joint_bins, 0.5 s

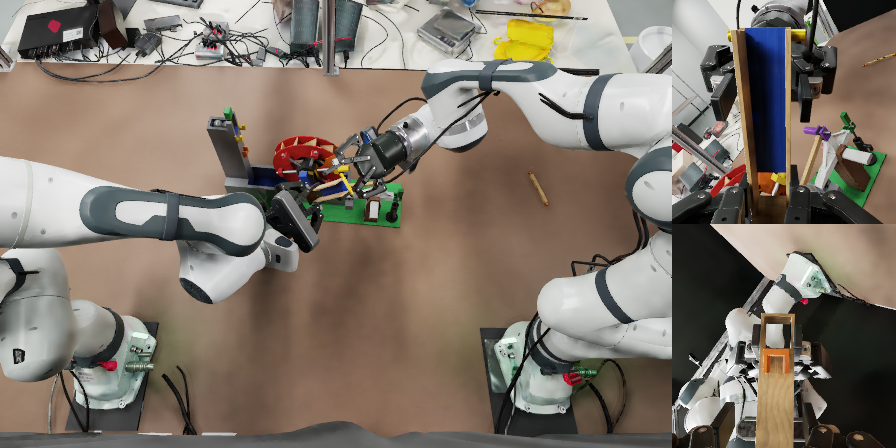R joints -15 13 52 -126 81 100 10, 271 -13 360, -58 81 -7, -64 -51 -57, 57. L joints -69 -13 -1 -147 122 143 -104, 280 23 307, 76 -56 -33, -64 -53 -56, 31. Camera -186 -5 1092, 45 -1 -90, 1 -100 2

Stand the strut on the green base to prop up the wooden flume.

116 126 118 131 112 111 129 164 128 128 128 128 128 128 128 0
